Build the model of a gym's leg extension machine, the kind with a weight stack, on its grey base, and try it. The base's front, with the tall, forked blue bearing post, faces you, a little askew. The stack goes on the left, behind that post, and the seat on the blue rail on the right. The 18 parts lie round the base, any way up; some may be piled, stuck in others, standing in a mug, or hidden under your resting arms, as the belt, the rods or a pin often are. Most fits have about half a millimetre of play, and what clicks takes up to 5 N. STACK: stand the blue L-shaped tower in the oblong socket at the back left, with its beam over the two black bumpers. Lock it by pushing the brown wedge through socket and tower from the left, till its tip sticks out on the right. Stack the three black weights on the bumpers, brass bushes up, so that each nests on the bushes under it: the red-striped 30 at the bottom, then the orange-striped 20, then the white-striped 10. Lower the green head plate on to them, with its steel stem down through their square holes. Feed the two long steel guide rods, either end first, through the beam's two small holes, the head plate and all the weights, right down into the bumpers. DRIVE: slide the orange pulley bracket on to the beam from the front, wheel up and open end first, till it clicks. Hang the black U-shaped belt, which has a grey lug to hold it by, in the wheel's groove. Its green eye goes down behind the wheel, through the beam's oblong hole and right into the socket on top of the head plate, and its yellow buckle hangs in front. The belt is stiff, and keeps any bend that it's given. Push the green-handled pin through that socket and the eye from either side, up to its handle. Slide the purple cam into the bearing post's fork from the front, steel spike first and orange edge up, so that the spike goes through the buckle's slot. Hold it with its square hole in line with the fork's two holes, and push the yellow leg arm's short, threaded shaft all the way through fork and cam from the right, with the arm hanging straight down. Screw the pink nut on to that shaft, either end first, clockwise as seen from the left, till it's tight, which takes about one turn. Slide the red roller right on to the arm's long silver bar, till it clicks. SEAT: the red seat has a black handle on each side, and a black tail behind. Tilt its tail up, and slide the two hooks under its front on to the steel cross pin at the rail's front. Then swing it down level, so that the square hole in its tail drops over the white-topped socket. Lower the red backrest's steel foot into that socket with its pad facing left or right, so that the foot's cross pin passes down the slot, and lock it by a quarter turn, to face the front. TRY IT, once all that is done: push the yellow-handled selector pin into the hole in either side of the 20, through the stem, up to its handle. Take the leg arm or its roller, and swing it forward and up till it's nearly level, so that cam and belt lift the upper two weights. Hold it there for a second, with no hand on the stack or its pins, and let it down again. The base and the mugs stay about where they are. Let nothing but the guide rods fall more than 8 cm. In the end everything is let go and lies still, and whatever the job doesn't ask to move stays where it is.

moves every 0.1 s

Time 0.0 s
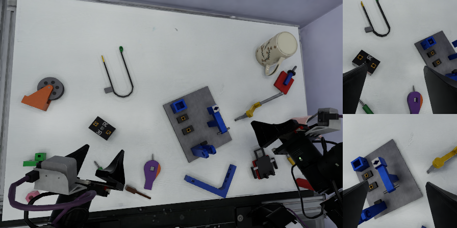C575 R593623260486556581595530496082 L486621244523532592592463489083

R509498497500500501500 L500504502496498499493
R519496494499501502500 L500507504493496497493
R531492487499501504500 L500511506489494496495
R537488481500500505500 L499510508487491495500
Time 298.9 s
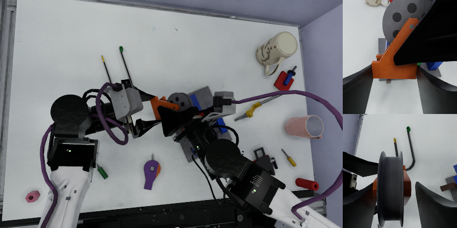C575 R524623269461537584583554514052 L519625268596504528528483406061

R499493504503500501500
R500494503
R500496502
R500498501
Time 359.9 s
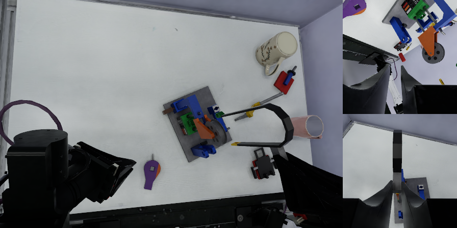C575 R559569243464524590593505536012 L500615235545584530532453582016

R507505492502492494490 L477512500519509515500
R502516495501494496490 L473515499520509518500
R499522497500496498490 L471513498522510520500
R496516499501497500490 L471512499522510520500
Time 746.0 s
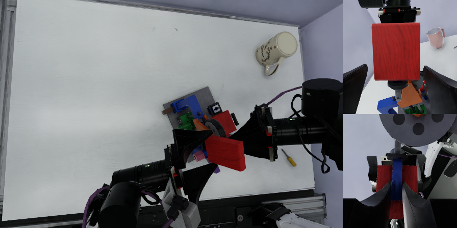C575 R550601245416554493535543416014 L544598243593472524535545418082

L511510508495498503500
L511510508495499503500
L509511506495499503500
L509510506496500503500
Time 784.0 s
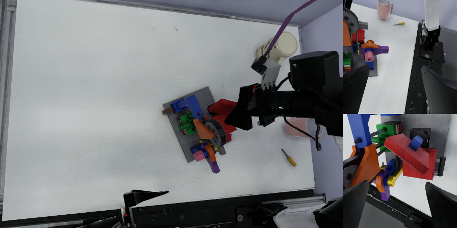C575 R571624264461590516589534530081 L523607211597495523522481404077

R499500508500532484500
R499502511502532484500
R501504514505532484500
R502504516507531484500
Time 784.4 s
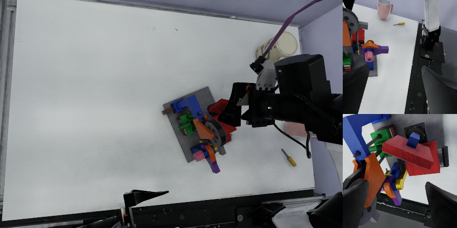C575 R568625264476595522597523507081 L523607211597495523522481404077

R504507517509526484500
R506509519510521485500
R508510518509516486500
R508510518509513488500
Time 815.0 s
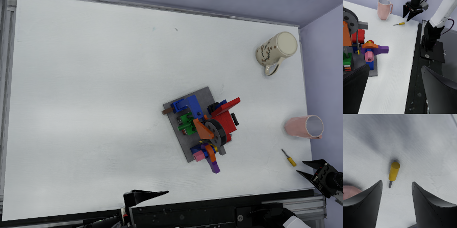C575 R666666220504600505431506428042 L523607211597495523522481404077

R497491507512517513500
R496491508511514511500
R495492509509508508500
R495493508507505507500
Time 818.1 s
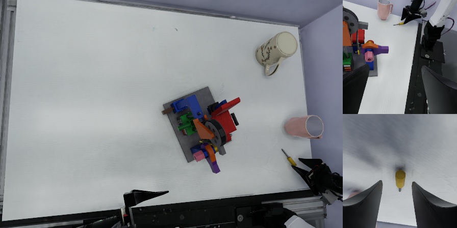C575 R666672223495599515420505440042 L523607211597495523522481404077

R494509499
R494508499
R497505500
hold
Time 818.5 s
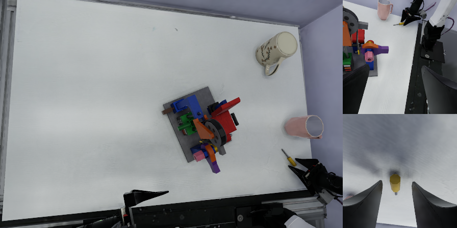C575 R664674223494599514420504440042 L523607211597495523522481404077

hold
hold
hold
hold
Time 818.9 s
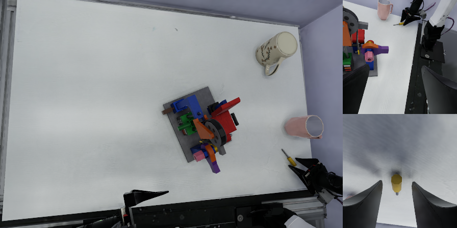C575 R664674223494599515420504440042 L523607211597495523522481404077

R499500499500500501460
R499500499500500501460
R499500499500500501470
R500500499500500501487
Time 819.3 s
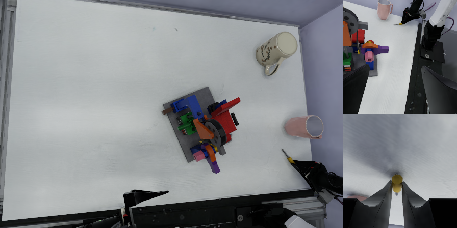C575 R664674223494599515420504440013 L523607211597495523522481404077

R500500499500500501487
R500500499500500501487
hold
hold
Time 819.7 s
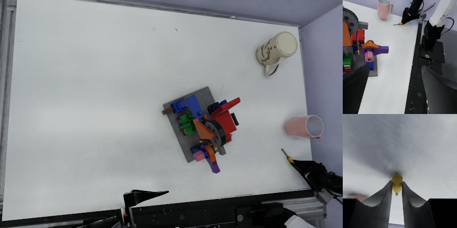C575 R664674224493599515420504440013 L523607211597495523522481404077

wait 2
L498500508499496500500
L496501516498491501500
L492501529497484502500
L488502540496479503500
L484502546496475503500
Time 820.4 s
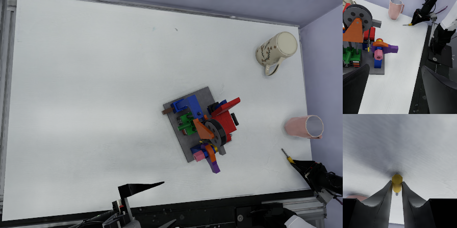C575 R664674224493599515420504440013 L521608218594498535534478409077

L481501548497473504500
L477502546497473505500
L474501545497473506500
L471503543497473507500
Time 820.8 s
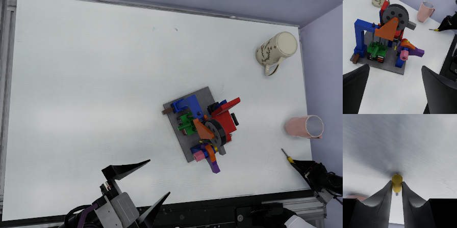C575 R664674224493599515420504440013 L515610231582504557556475421077

L470505541497473507500
L468506536497475508500
L469504532498477508500
L473501526499481507500
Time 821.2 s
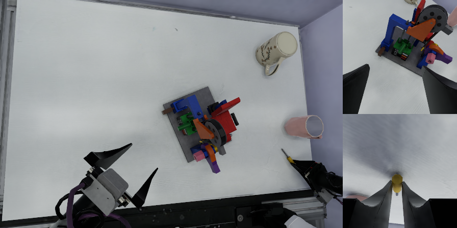C575 R664674224493599515420504440013 L507614241566513574574475438077

L477499521500484506500
L480497516500487505500
L481495514501488505500
L484493512502490504500
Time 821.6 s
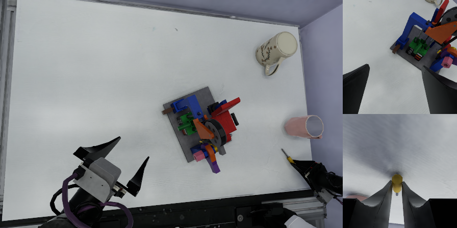C575 R664674224493599515420504440013 L502616245556518581582477448077

L486493510502492504500
L490493508502494503500
L490492507502495503500
L491491507502495503500
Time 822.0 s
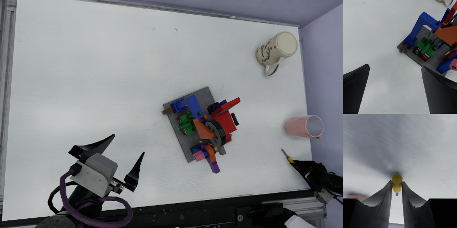C575 R664674224493599515420503440013 L500618247551521584586478453077

L490491508502494503500
L491490507503495503500
L493490505503497502500
L495490503503498501500
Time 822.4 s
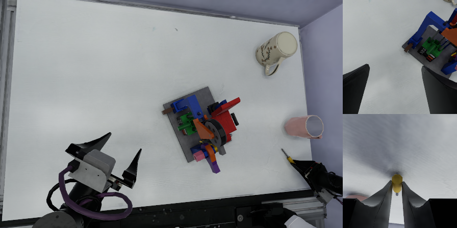C575 R664674224493599515420504440013 L498618248547523585588479457077

L497489503503499501500
L498488502504499501500
L499488502504500501500
L499489502503500501500
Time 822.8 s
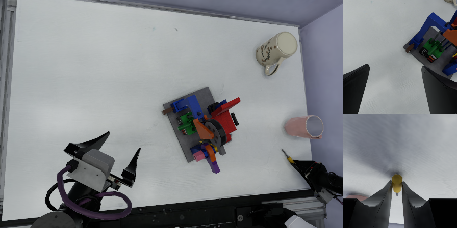C575 R664674224493599515420504440013 L497617248547522586588480457077

L499492501
L499496501
hold
L500503500
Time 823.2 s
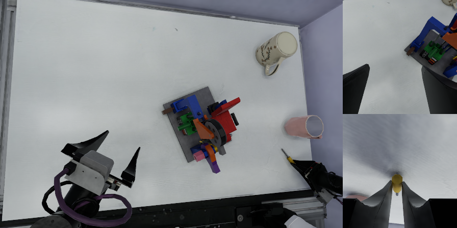C575 R664674224493599515420504440013 L497615249546521586588481457077

L501503500
L500502500
L500502499
L501502499
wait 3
R500490500 L507493496500502498500
R500481500 L513485493501504497500
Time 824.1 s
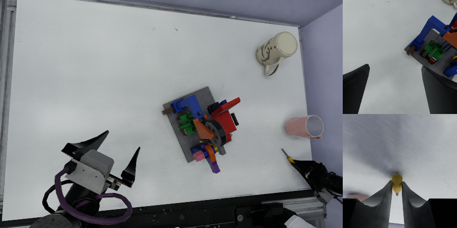C575 R664674224493599515420504440013 L497616249546521586588481457077

R499471501499498498490 L524470485501507495500
R497466502499495497490 L532454479502510492500
R493471504497491496490 L532450474502510490500
R489478506496487496490 L528455473500509490500
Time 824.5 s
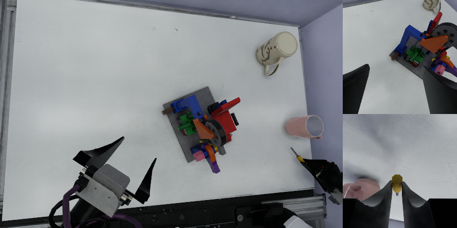C575 R666664226498599516423508437013 L506603244556515581582478447077

R487486506495485496490 L523465474498508491500
R488487506495484494490 L521469473496508492500
R490486506495483493490 L520469472496508492500
R492485507496483492490 L519469471496508492500
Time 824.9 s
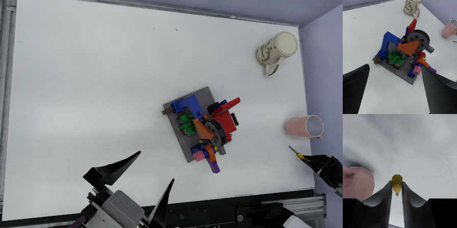C575 R663660230501599512434509425013 L513593236564511576575473440077

R492485508496483491490 L517468469496509491500
R492485508496483491490 L515469467496509491500
R492485507496484491490 L513470467496508492500
R493484507497484491490 L513470464496509492500
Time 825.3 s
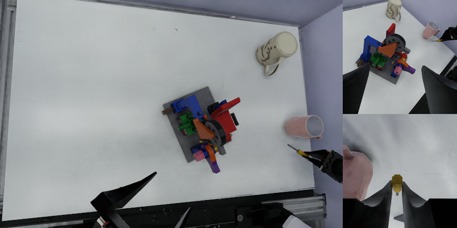C575 R661656233506599510448512416013 L518582227572507569567467433077

R493484507497484490490 L511469463496509492500
R492484507497483490490 L508470464495509492500
R491483508497483490490 L505472464494509492500
R492483508497483489490 L503474463494509492500
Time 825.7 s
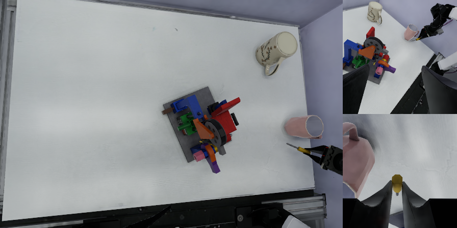C575 R658652237513599510463514408013 L520572216579502561557462427077

R492483507497484490490 L502476463494509493500
R490481508497482488490 L500475461494510493500
R489477510498480487490 L498475461494510493500
R486474511498477485490 L497480468494508494500
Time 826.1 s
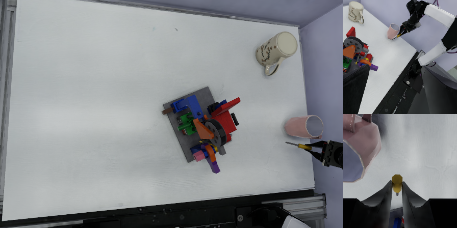C575 R654646241520597511482515403013 L521563204585497552546456423077

R485472512498477484490 L497486474494507495500
R485471510498477484490 L497494486495503497500
R485471509498477483490 L498499493496501498500
R485470507498478483490 L499500495497501499500
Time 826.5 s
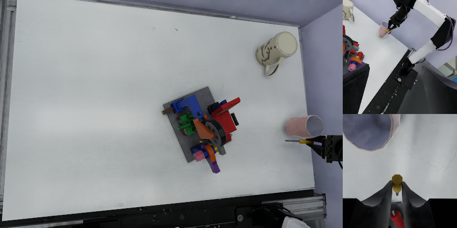C575 R648638246530594518508516402013 L520561200587497549542453422077

R484469507499478483490 L499499496
R483468506500478483490 L500499497
R483467505500478482490 L500498497
R482466504501478482490 L500497497
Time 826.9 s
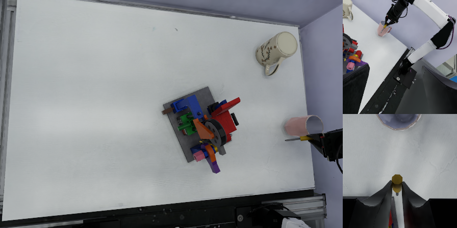C575 R641631250536590525530514406013 L520561200587497549542452423077

R482464504501478482490 L499497498
R482464502502479481490 L499498499
R482463501503479481490
R481463499503479481490
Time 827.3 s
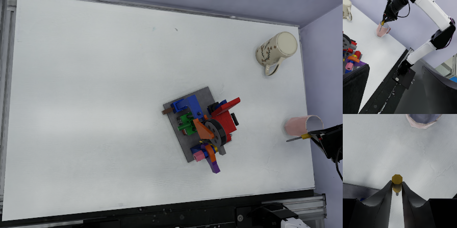C575 R631620252541583538556510418013 L520561199587497549541451423077

R482462499504480481490
R482462501504480481490
R482464503504480481490
R480466507504480480490
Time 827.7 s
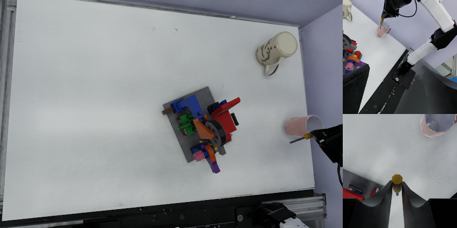C575 R623609253542575552574505433013 L520561199587497549541451423077

R479470511504480480490
R476476517503480479490
R474480521502481479490
R471484527502482480490
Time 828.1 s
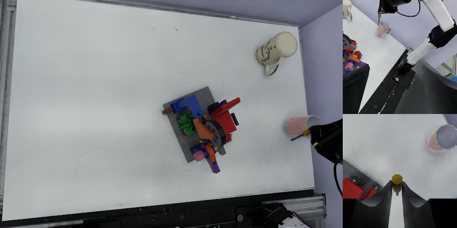C575 R613602256540567562587493451013 L520561199587497549541451423077

R468485531503482480490
R477488526504487485490
R476490527505488485490
R473491529506488486490
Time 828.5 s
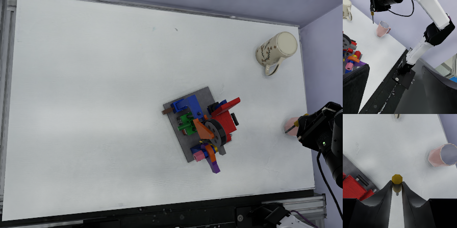C575 R604601262539562568592479466013 L520561199587497549541451423077

R472490530506489487490
R466494532506488487490
R464495531506488487490
R465494528506488488490
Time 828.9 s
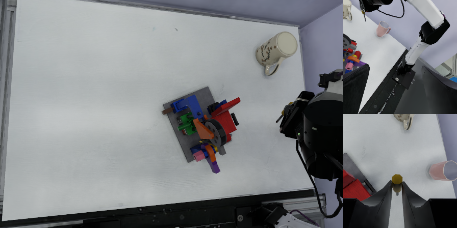C575 R596602268537558573593469478013 L520561199587497549541451423077

R462493527506488487490
R460494527507488487490
R461494525507489487490
R458497523507489487490
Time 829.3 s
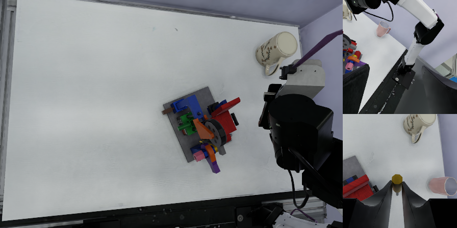C575 R582603275532553578590457492013 L520561199587497549541451423077

R457497521507489487490
R458497520507490488490
R456498517507490488490
R455499516508490487490
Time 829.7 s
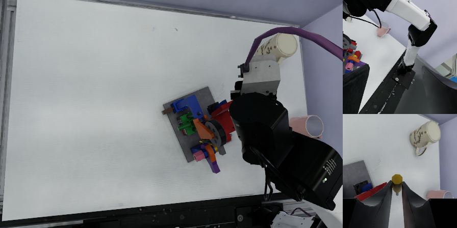C575 R569606279528548583584446503013 L520561199587497549541451423077

R454499514508490487490
R453500511508490487490
R452500509508490488490
R453501507508490488490
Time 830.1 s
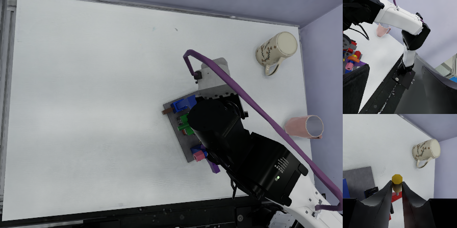C575 R555609281523543587575435513013 L520561199587497549541451423077

R452502504508491488490
R452503502508491489490
R452504501508492489490
R454507497508492489490
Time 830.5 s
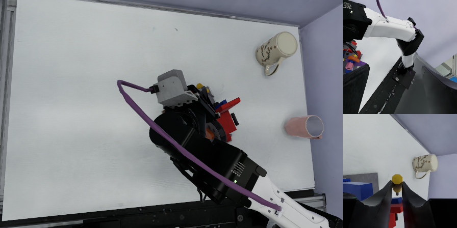C575 R540613280517539591564425519013 L520561199587497549541451423077

R456509495508492488490
R458512493507492488490
R460515490506491488490
R462521489505491488490
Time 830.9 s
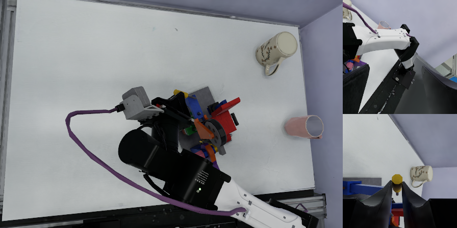C575 R528619277512534593551417524013 L520561199587497549541451423077

R464523487504491488490
R469530485503491487490
R472537483502491486490
R476539483502491487490
